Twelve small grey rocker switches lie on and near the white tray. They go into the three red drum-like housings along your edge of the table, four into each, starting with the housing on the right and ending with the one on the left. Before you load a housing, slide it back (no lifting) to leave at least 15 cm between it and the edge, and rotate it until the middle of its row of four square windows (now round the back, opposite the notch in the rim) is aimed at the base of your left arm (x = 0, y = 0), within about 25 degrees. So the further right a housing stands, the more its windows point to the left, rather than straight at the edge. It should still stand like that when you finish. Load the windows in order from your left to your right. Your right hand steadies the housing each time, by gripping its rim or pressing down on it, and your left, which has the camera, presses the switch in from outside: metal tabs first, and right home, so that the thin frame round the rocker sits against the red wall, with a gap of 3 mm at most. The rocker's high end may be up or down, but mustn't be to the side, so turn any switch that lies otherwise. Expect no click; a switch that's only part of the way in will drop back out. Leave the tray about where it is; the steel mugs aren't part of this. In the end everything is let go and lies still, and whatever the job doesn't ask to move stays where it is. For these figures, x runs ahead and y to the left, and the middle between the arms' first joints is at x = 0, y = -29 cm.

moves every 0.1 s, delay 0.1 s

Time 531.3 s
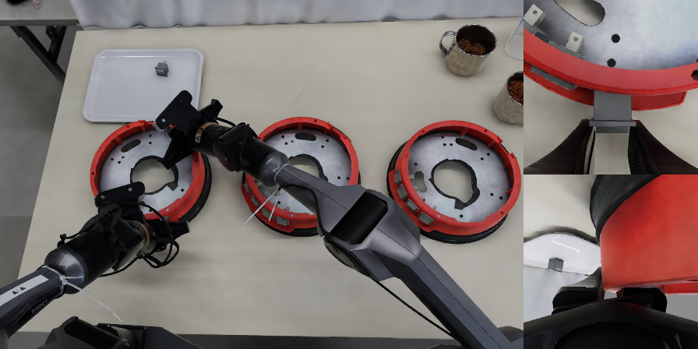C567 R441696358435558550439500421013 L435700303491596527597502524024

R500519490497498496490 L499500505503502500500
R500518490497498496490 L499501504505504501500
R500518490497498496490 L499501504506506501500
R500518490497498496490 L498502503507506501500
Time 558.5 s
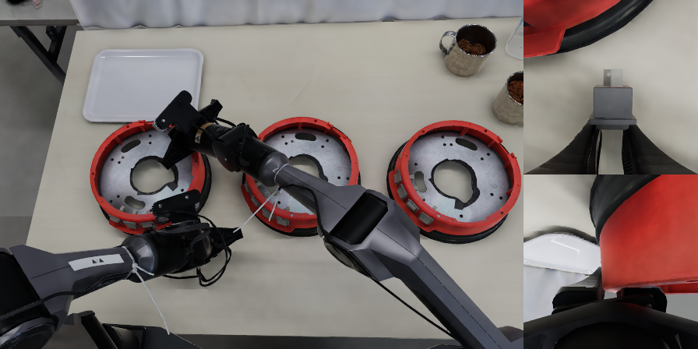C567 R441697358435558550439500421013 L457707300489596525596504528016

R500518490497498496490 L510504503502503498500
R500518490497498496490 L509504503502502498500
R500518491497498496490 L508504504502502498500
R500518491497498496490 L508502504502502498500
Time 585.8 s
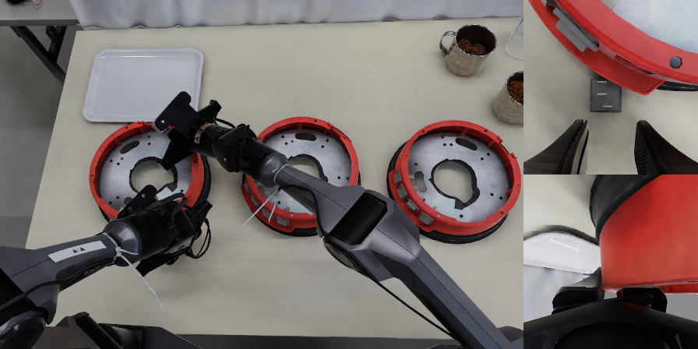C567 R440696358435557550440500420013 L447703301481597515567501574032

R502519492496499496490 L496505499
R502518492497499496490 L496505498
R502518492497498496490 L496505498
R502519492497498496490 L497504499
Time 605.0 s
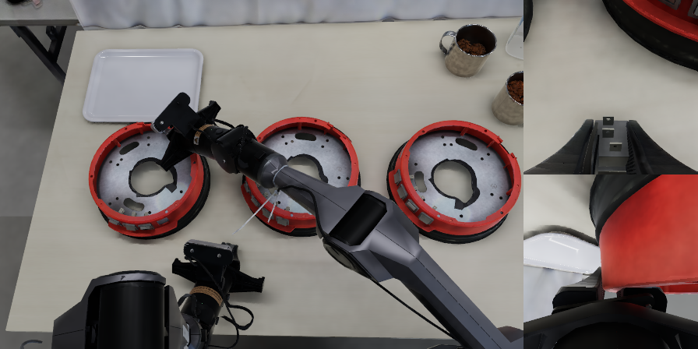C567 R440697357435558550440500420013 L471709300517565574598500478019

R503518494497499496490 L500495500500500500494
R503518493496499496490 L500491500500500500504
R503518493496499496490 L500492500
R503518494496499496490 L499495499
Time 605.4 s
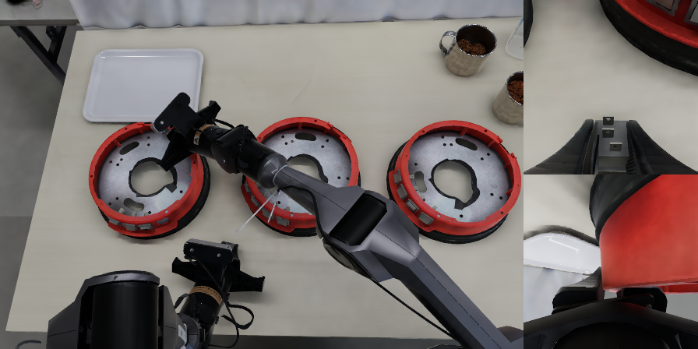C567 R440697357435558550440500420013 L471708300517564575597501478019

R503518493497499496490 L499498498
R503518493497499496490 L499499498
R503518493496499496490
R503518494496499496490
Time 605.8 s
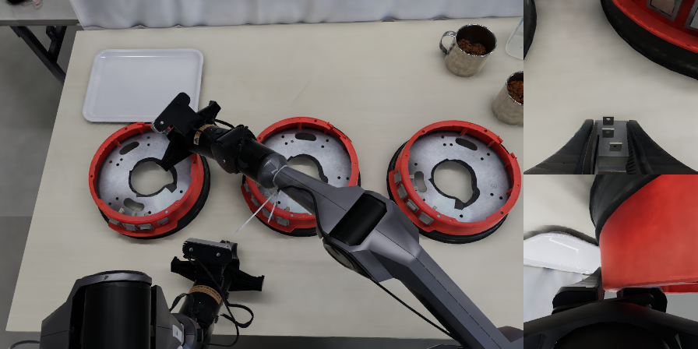C567 R440697357435558550440500420013 L471707300516564575598501478019

R503518493497498496490
R503518493497498496490
R503518494497498495490
R504518494497499495490
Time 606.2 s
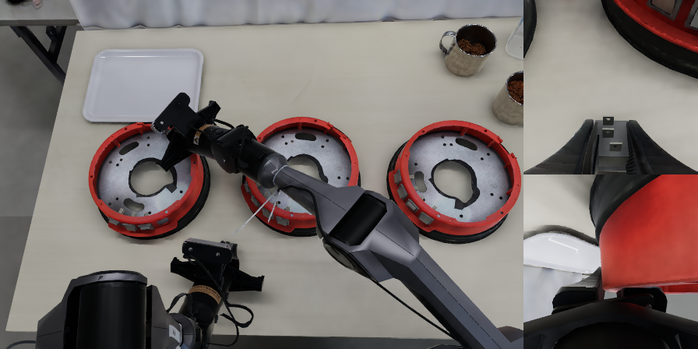C567 R440696357435557549440500420013 L471707300516565574598500478019

R504518494496499496490
R503518494496499496490
R503518494497499496490
R504518494497498496490 L503492500499499498500
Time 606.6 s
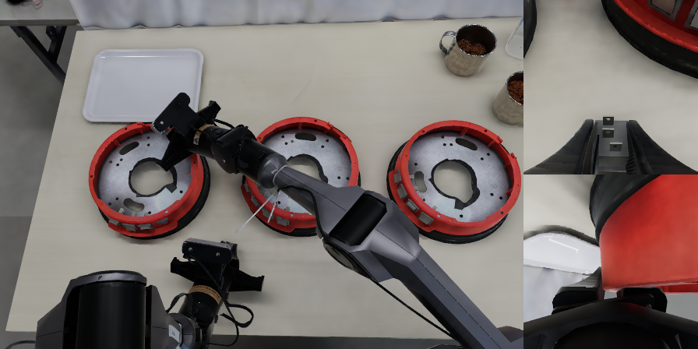C567 R440697357435558550440500420013 L471707300516565574598500478019

R503518494496499496490 L506483499499498495500
R504518494497498495490 L512481496496496490500
R504518494496499496490 L517482493493495484500
R504518494496499496490 L521484490491494481500
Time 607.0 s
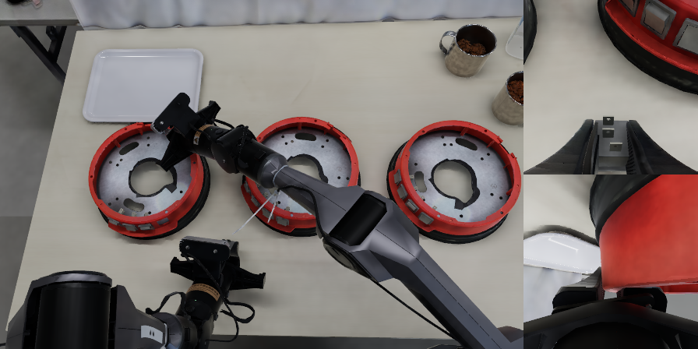C567 R440697357435557549440500420013 L473702299520565573598490482019

R504518494497499496490 L522486489490494479500
R504518494497499496490 L523487489490493478500
R504518494497499496490 L524487488489493478500
R504518494496499496490 L525486487489494478500
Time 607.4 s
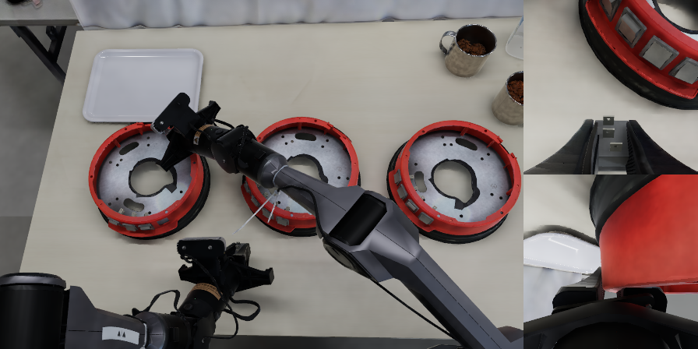C567 R440697357435557549440500420013 L479697296529567568594467493019

R504518494496499496490 L525485487489494478500
R504518494497499496490 L524485486488494479500
R504518494497499496490 L524484486488495479500
R504519494497499496490 L525483485487495479500
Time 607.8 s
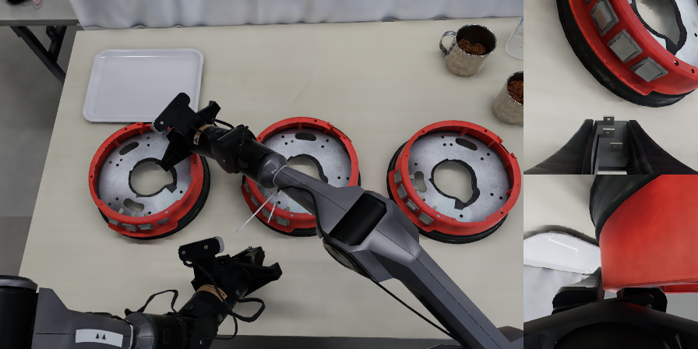C567 R440697357435557549440500420013 L486693293539567563584446506019

R504518494496499496490 L524483485487495479500
R504518494496499496490 L525482484486496480500
R504518494497499496490 L525481483486496480500
R504518494497499496490 L526482482485498481500
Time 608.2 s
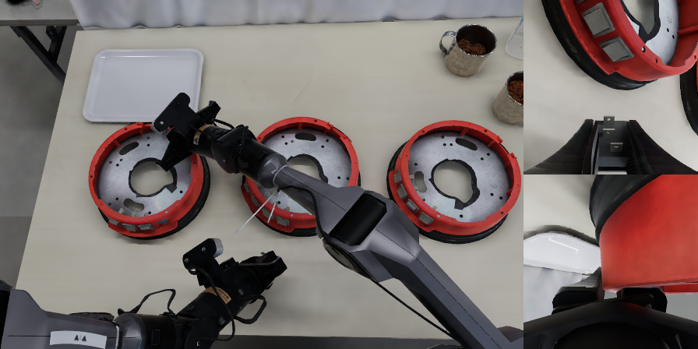C567 R440697357435557549440500420013 L493688289549566557568430521019

R504518494497499496490 L526482481484499482500
R504519494496499496490 L527484479482501484500
R504518494496499496490 L527485478480503486500
R504518494497499496490 L525492477480507491500
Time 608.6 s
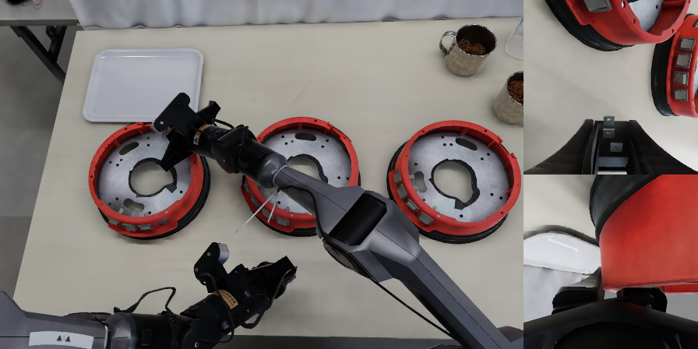C567 R440697357435557549440500420013 L501684282561565545554424537019

R504518494497499495490 L523497476480510496500
R504518494497499496490 L515508479483514504500
R504518494496499496490 L508515482486516509500
R503518494496499496490 L500523486489518513500
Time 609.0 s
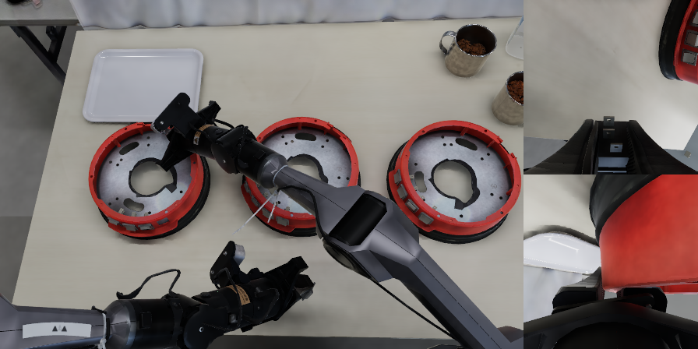C567 R440697357435558549440500420013 L506684276565572523558432545019

R504518494497498496490 L495527488490519515500
R504518494497499496490 L490528491491519515500
R504518494497498495490 L486528492491519515500
R504518494496499496490 L481527493491519515500
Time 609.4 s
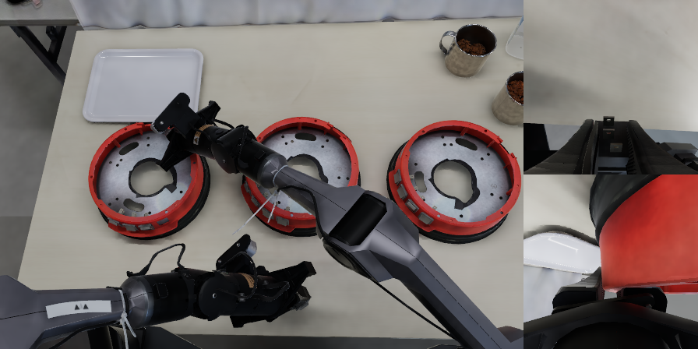C567 R440697357435557549440500420013 L503693273555583503576448540019

R504518494496499496490 L476527493492519516500
R504519494496499496490 L471525494491519516500
R504518494497499496490 L467523494490518517500
R504518494497499496490 L463520495488517517500
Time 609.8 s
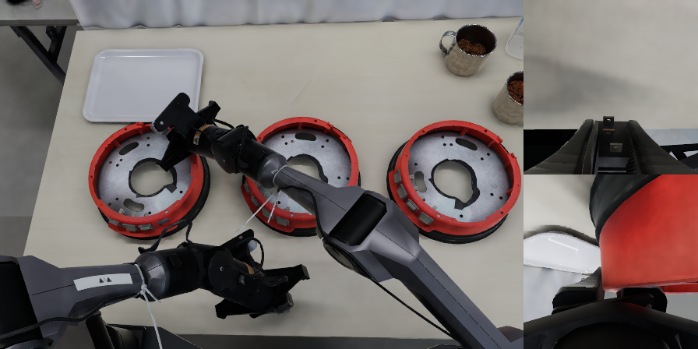C567 R440697357435557549440500420013 L494700271540590485589466530019

R504519494497499495490 L461518495488517517500
R504518494496499496490 L458514497487516517500
R504518494496499496490 L456512498486516517500
R504518494497499496490 L454507502486514516500
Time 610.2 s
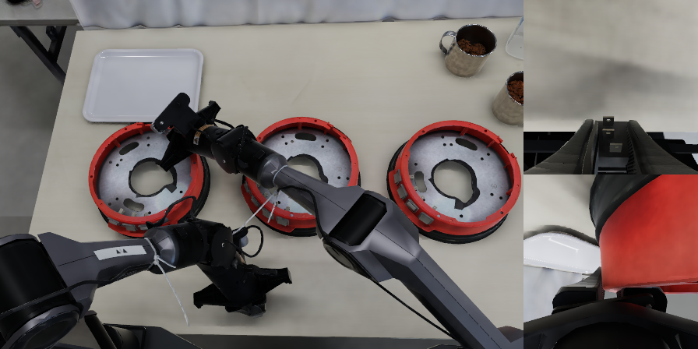C567 R440697357435557549440500420013 L481705270520592467597485518019

R504518494497499495490 L452504505486514516500
R504518494497499496490 L463502505490511512500
R504518494496499496490 L470500515495508509500
R504518494496499496490 L475498526499507508500
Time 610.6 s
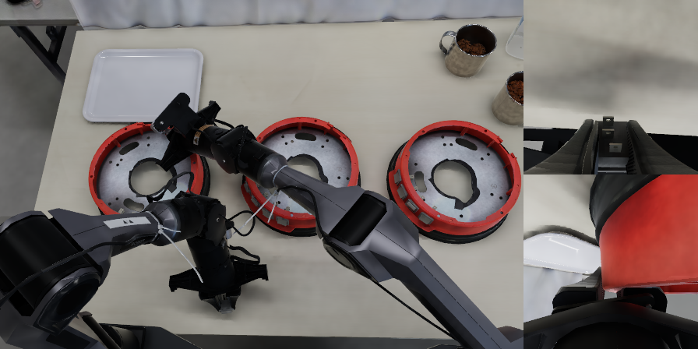C567 R440697357435558550440500420013 L469705273504589455600499508019

R504518494497498496490 L477497531501506507500
R504518494497498496490 L485498534506504504500
R504518494497499495490 L493499533508502502500
R504519494497499495490 L499500530509500500500
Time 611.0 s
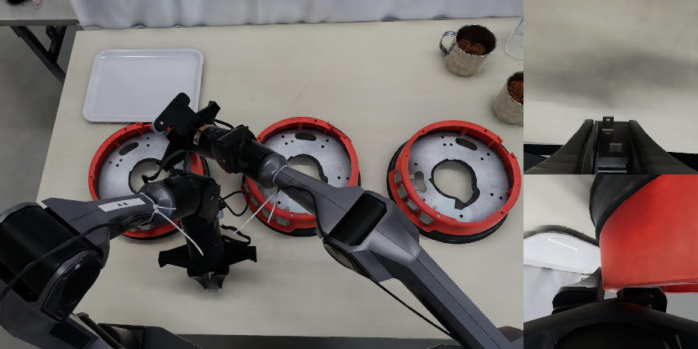C567 R440697357435557549440500420013 L464704283499592460600503504019

R504519494496499496490 L501501527509500500500
R504518494496499496490 L501506521507499500500
R504518494497499496490 L500509517505499500500
R504518494497499496490 L500511513504499500500
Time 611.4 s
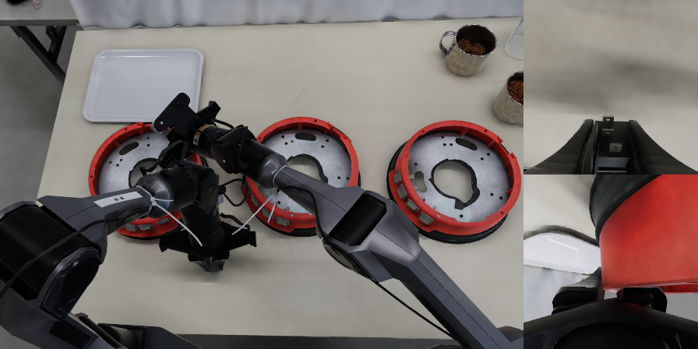C567 R440697357435558549440500420013 L465704290501595468600501505019

R504518494497499496490 L499511510503500501500
R504518494497499496490 L499510508
R504518494497499496490 L498511505
R504518494496499496490 L498511504
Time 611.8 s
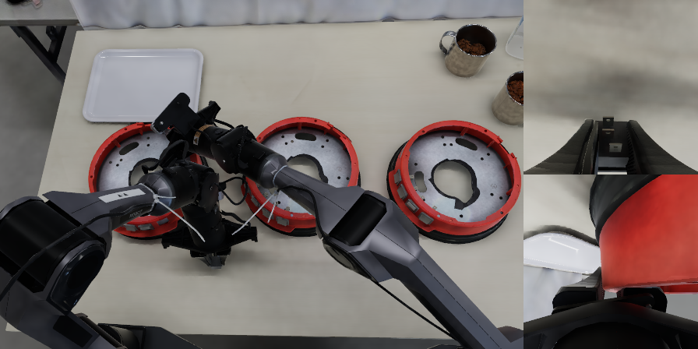C567 R440697357435558549440500420013 L465707292501596470600500506019

R504518494496499496490 L498509503
R504518494497499496490 L498508502
R504518494497499496490 L498507501
R504518494497499496490 L497506501
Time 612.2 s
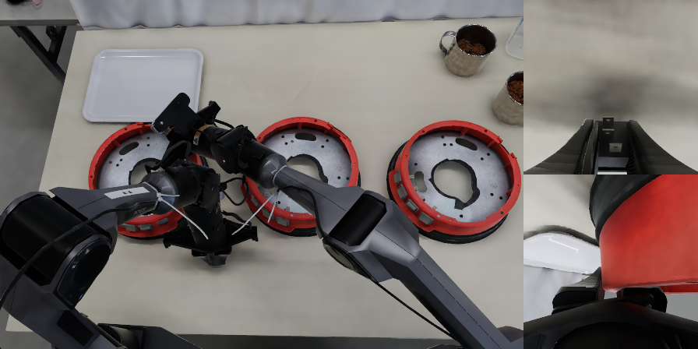C567 R440697357435558549440500420013 L465709293501596471600500506019

R504518494496499496490 L497505500
R504518494496499496490 L497505500500500501514
R504518494497499496490 L497504499500500501514
R504518494497499496490 L497504499499500501509
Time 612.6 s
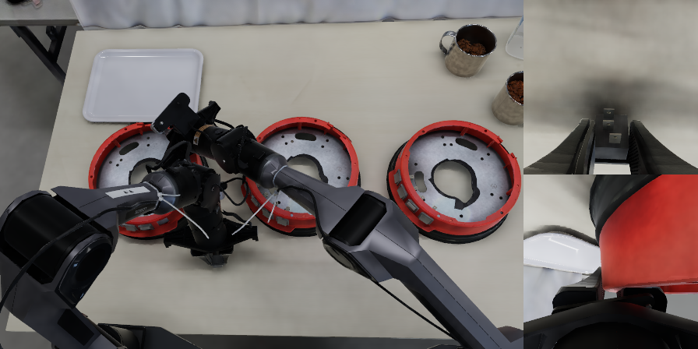C567 R440697357435558549440500420013 L465709294501596472600500506032

R504518494497499496490 L498503499
R504518494497499496490 L498502499
R504518494497499496490
R504518494496499496490
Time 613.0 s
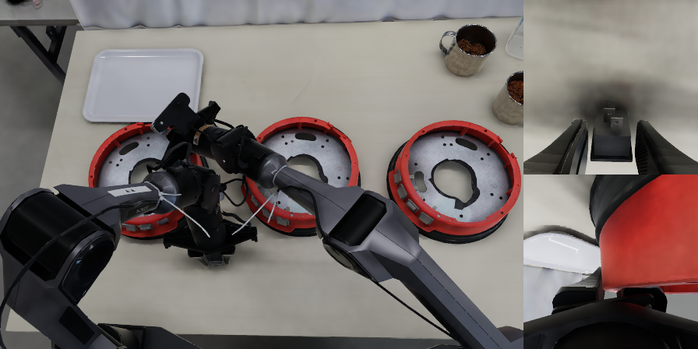C567 R440697357435557549440500420013 L465710293501596471600501506032

R504518494496499496490
R504518494497499496490
R504518494497499496490
R504518494497499496490
R504518494497499496490
R504518494497499496490
R504518494496499496490
R504518494496499496490
R504518494497499496490
R504518494497499496490
R504518494497499496490
R504518494496499496490
R504511494497499496504
R504504494497499496500
R504505494496499496514
R504506494496499496500
R504504495497498496495
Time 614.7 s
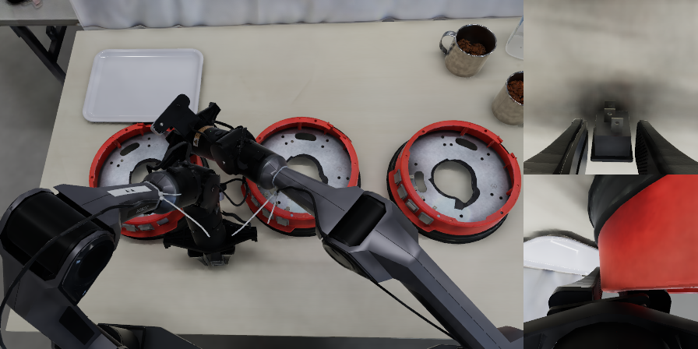C567 R440699356436559548440500420025 L465710293501596471600501506032

R504498498498499497487
R504496499498499498493
R504496499498499498500
R504496499498499498500
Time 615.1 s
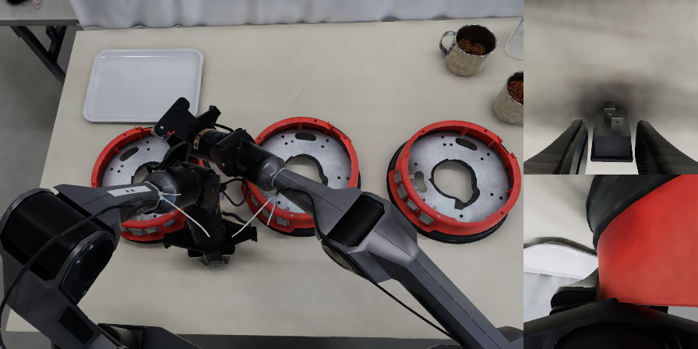C567 R440699356436560548440500420015 L465710293501596471600501506032

R504496499
R503495500499500499536
R502495501500500500536
R500494503501501501522
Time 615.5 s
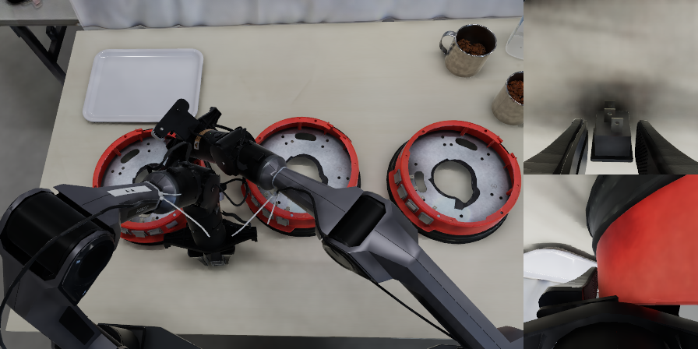C567 R441700354437563545442500419046 L465710293501596471600501506032

R499493504
R499493503
R499494503
R499494503
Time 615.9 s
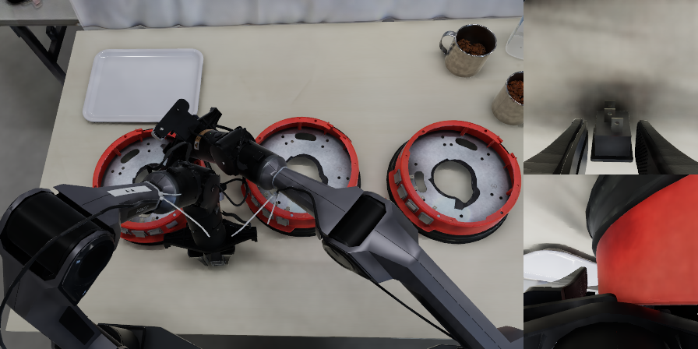C567 R441700354437564545442500419050 L465710293501596471600501506032

R499489502
R500485501
R502478501
R505475500
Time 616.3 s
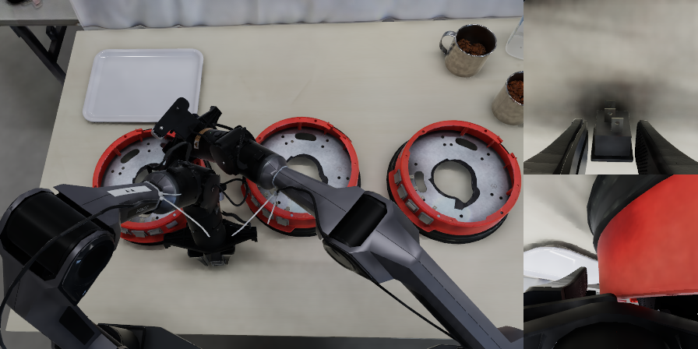C567 R441698354437563546441501419050 L465710293501596471600501506032

R510476501499501500500 L500494502
R515479504499502499500 L500487504
R527481509497504498500 L501488504
R536482513496506498500 L503490506
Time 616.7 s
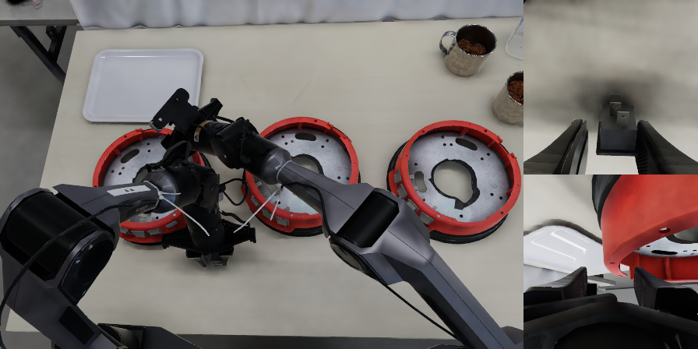C567 R444690355438563546440500420050 L464708293499595469600502505032

R535485513496506498500 L503493506
R538486513496506498500 L503495506503500499500
R540489511496506497500 L504495506503500499500
R543490510495506496500 L504495505503499499500
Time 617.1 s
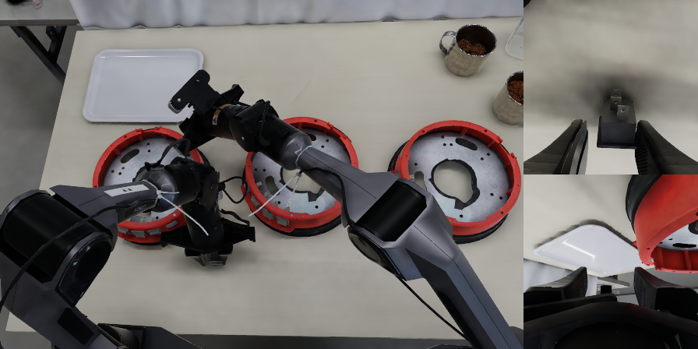C567 R456685359443567548435499424050 L464708293499595469600502505032

R531492508497505498500 L503496504
R532493507496505498500 L502498502
R536494506496506497500 L501499502
R542494506495507497500
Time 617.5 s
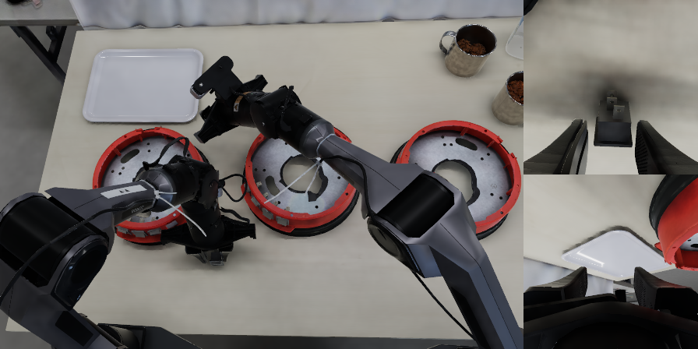C567 R467683362448571548431498428050 L464707294500596471600502506032

R533495506496505498500
R534495505496505498500
R537496502495506498500
R543496501494507497500
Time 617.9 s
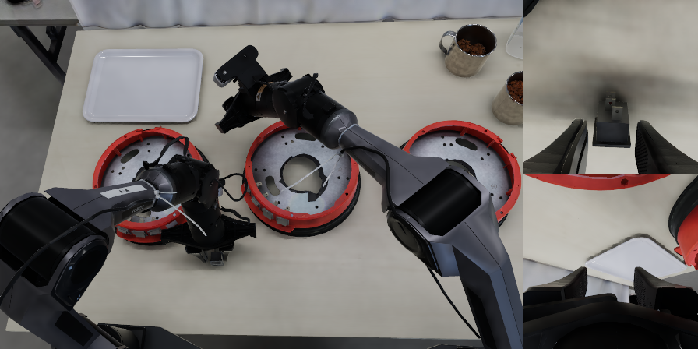C567 R479681363453574548426497433050 L464707294500596471600502506032

R532496501496505498500
R533496500496505499500
R537497498495506498500
R543497497494507498500
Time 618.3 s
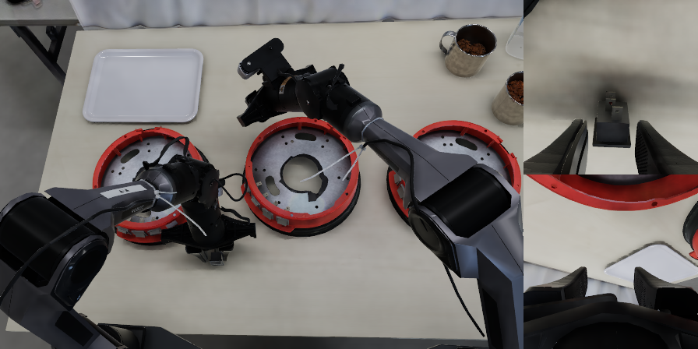C567 R490680364458578547422496438050 L464707294500596471600502506032

R533497498496505498500
R533498496495506499500
R536499493495506499500
R543499492493507498500
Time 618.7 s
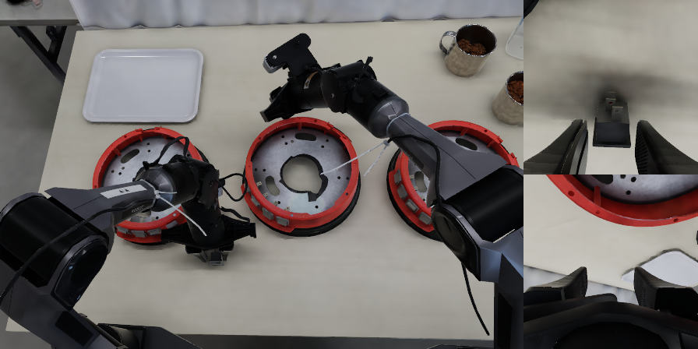C567 R502679363463581546418495443050 L464707294500596471600502506032

R533499495495506499500
R532498492495506499500
R534499489495506499500
R540499486494507499500
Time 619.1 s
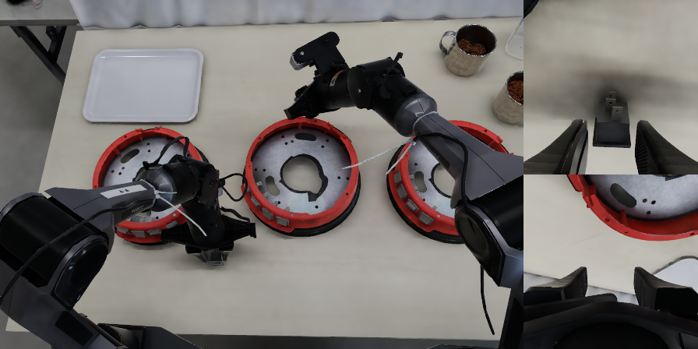C567 R513678361468584544414494449050 L464707294500596471600502506032

R531499490495506499500
R531498488495506499500
R533498485494506499500
R539499481494507499500
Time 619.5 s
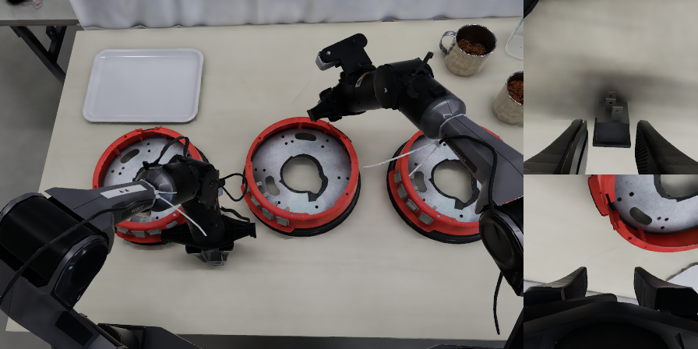C567 R524677357472586542411493455050 L464707294500596471600502506032

R530499486495506499500
R528499484495506499500
R530498480495506499500
R537498476494507498500
